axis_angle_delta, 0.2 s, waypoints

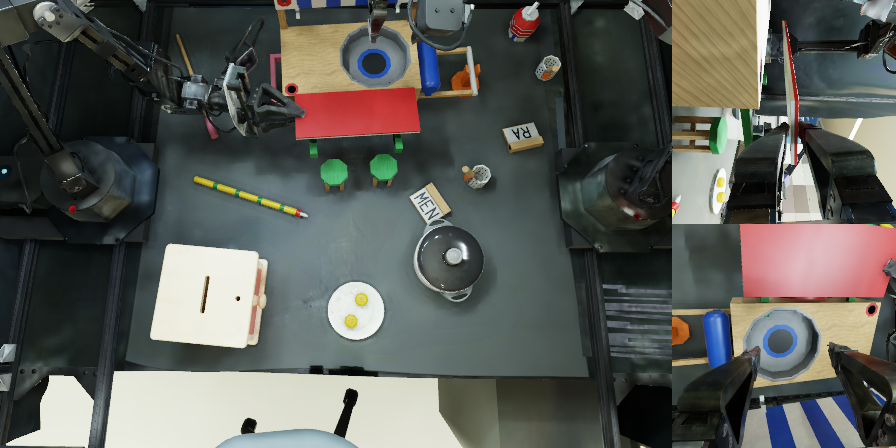R 191 -49 223, -24 19 -95, -14 96 23, 59. L 97 98 145, -14 -99 3, 13 1 99, 6. Camera -239 26 818, 22 1 -97, 2 -100 -1

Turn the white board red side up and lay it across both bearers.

right position: 0.0 0.0 0.0; rotation: 0.13 -0.99 -0.02 0.5; gripper: 6.0
left position: 0.6 0.7 -0.3; rotation: 0.00 1.00 -0.01 2.4; gripper: 0.0
